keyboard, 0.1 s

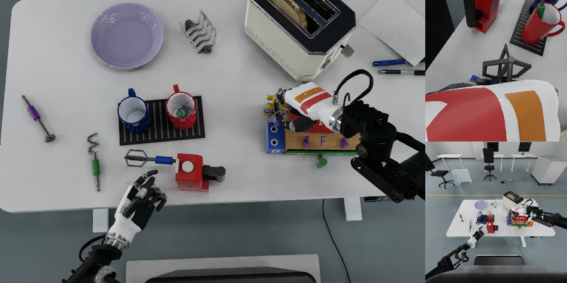R 150 940 309, -61 78 -15, -43 -17 89, 16, tips -50 111 194, -57 151 212, -55 106 159, -75 108 152, -96 111 146. L -132 959 181, 33 -55 77, 5 82 57, 31, tips 34 110 188, 39 174 197, 42 129 142, 58 138 132, 77 146 123. Camera 1075, 0 97 26, 100 0 0

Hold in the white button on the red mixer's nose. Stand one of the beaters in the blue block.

R> x16 L> x1
